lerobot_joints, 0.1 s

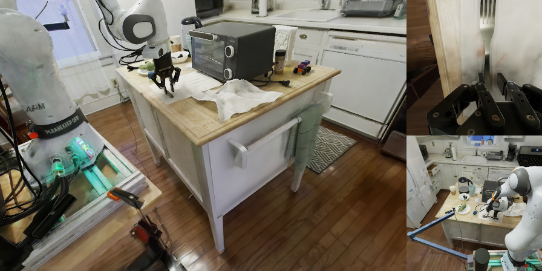R joints 12 10 -1 -152 14 163 104, 423 79 20, 2 8 -100, 96 -27 0, 29. Camera -18 -644 377, 51 61 -60, 71 -70 -11
{"j1.pos": 11.7, "j2.pos": 10.1, "j3.pos": -1.0, "j4.pos": -152.1, "j5.pos": 13.9, "j6.pos": 163.2, "j7.pos": 103.8, "grip.pos": 33}

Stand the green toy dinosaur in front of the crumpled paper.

{"j1.pos": 12.0, "j2.pos": 8.4, "j3.pos": -1.4, "j4.pos": -152.7, "j5.pos": 13.1, "j6.pos": 162.2, "j7.pos": 104.5, "grip.pos": 33}
